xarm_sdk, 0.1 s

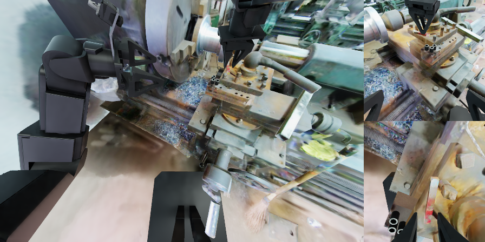R 555 -124 1167, 5 -7 -100, -2 -100 7, 23. L 481 101 1198, 29 -89 -35, -95 -31 -1, 100. Base. Camera 220 26 1376, 50 2 -87, 1 -100 -1
right.set_servo_cartesian([555.3, -124.4, 1166.5, 175.9, -3.0, -0.8])
right.set_gripper_position(197)
left.set_servo_cartesian([481.2, 101.3, 1198.2, -179.1, -69.7, -73.0])
left.set_gripper_position(846)
base.move(0.0, 0.0, 0.0)

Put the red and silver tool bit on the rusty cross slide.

right.set_servo_cartesian([554.8, -125.7, 1158.9, 175.9, -3.0, -0.9])
right.set_gripper_position(206)
left.set_servo_cartesian([481.3, 101.4, 1198.0, -179.1, -69.6, -73.1])
